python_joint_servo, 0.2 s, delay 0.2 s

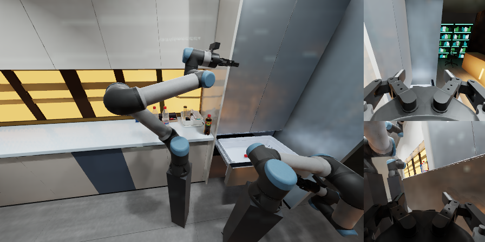R joints -253 8 59 -237 68 6, 327 -528 -110, 9 98 18, 98 -6 -17, 85. L joints -221 -126 115 -160 -112 4, 315 34 651, 45 -88 -16, -89 -46 0, 85. Camera -460 52 666, 81 32 -49, 37 -93 0
right.servo_j([-4.411, 0.147, 1.033, -4.129, 1.184, 0.100])
right.gripper.move(0.085)
left.servo_j([-3.849, -2.197, 2.013, -2.788, -1.958, 0.068])
left.gripper.move(0.085)

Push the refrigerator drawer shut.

right.servo_j([-4.362, 0.148, 1.031, -4.123, 1.136, 0.090])
left.servo_j([-3.796, -2.191, 2.043, -2.769, -1.992, 0.086])
